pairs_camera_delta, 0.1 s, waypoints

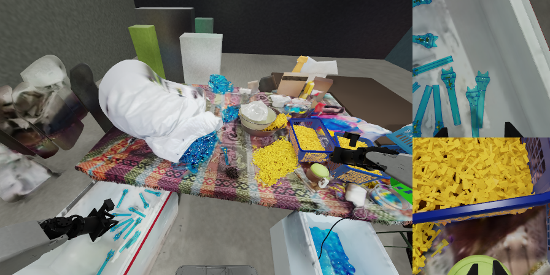R 603 87 664, 17 8 98, 96 22 -19, 9. L -420 376 631, 31 36 88, 75 48 -46, 35. Base. Camera 715, 0 -69 -72

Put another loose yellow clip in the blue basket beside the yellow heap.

R: position x=-12 y=-37 z=+20 rotation rx=-3.2 ry=-3.7 rz=-3.6 grip=-9 | L: position x=+0 y=+1 z=+0 rotation rx=-0.3 ry=+0.2 rz=+0.0 grip=+1 | base forward=+0 left=+0 turn_left=+0.0
